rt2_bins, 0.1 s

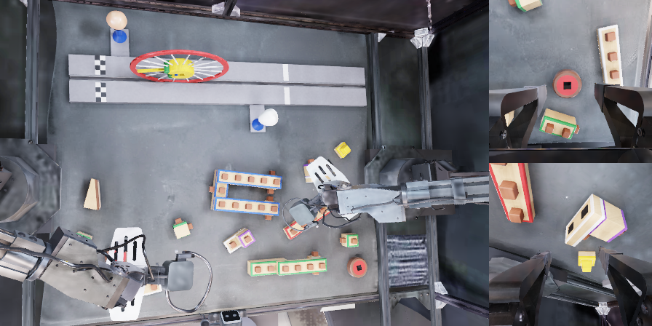R 11 -249 65, 18 -35 -92, 80 60 -7, 50. L -151 224 121, -7 -11 -99, -100 4 7, 49. Camera -4 197 870, 7 -27 -96, -2 -96 27

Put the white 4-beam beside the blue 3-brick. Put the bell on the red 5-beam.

0 140 118 128 134 129 130 55 113 134 117 135 124 139 55
